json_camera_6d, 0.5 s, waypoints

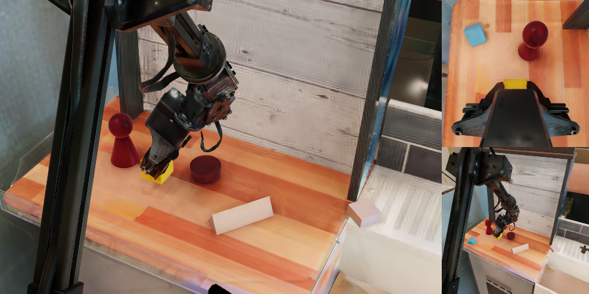R -76 15 755, -45 53 72, 46 -56 69, 29. Camera 530, 0 -78 -63
{"arm": {"position": [-0.076, 0.015, 0.755], "rotation": [-0.767, -0.642, -0.009, 0.460, -0.559, 0.690], "gripper": 0.029}}

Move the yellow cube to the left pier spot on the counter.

{"arm": {"position": [-0.078, 0.017, 0.761], "rotation": [-0.768, -0.640, -0.011, 0.457, -0.560, 0.691], "gripper": 0.017}}
